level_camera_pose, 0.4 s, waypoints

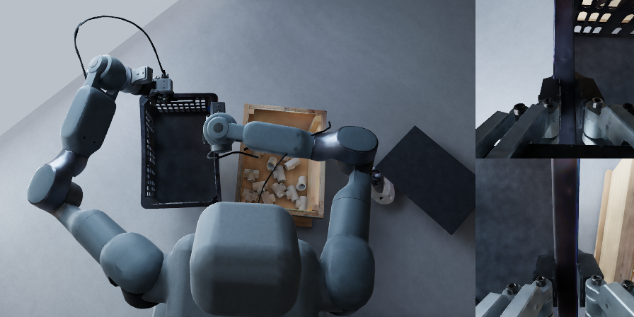R -83 1237 479, -10 96 26, 99 9 6, 14. L -221 1188 620, 50 85 17, 4 18 -98, 11. Camera 1585, -1 95 32, 100 1 0
R479809370490596526599509506014 L445797405550585517504518402011

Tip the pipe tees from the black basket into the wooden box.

R478817362493598521600506503000 L445809399554584509502510401000
